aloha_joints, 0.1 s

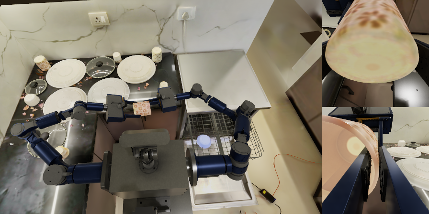R joints -27 63 23 -83 -31 -48 99, 407 26 164, -15 99 0, 99 15 -1, 8. L joints -11 41 2 -120 -119 30 23, 364 75 165, 12 -89 -43, -99 -13 0, 81. Camera -167 -45 1032, 53 -2 -85, -6 -100 -1
[-0.190, 0.720, 0.026, -2.099, -2.083, 0.517, 0.393, 0.95, -0.470, 1.107, 0.400, -1.452, -0.539, -0.841, 1.737, 0.09]

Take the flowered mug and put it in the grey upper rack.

[-0.190, 0.720, 0.026, -2.099, -2.083, 0.516, 0.394, 0.47, -0.470, 1.107, 0.400, -1.452, -0.539, -0.841, 1.737, 0.00]
